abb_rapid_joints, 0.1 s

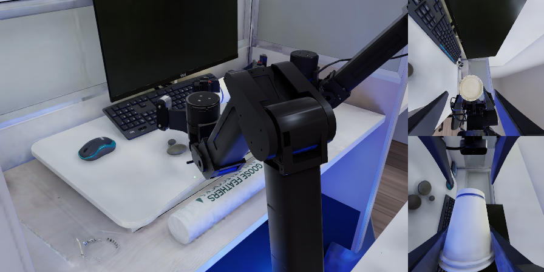R joints 23 102 52 52 -21 -90, 452 -48 161, 73 69 0, 0 0 100, 65. L joints -22 100 51 53 24 -88, 438 45 162, 68 -73 3, -2 2 100, 78. Camera -117 614 516, 62 -62 -49, -71 -70 0
T_ROB_R: MoveAbsJ [22.9,101.8,52.1,52.0,-20.9,-90.5], vmax, fine, tool0;
T_ROB_R: g_MoveTo 65.0;
T_ROB_L: MoveAbsJ [-21.8,100.3,50.5,53.4,24.2,-88.2], vmax, fine, tool0;
T_ROB_L: g_MoveTo 78.2;

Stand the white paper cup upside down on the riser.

T_ROB_R: g_MoveTo 61.7;
T_ROB_L: MoveAbsJ [-23.7,102.8,53.9,52.0,22.1,-87.9], vmax, fine, tool0;
T_ROB_L: g_MoveTo 73.6;
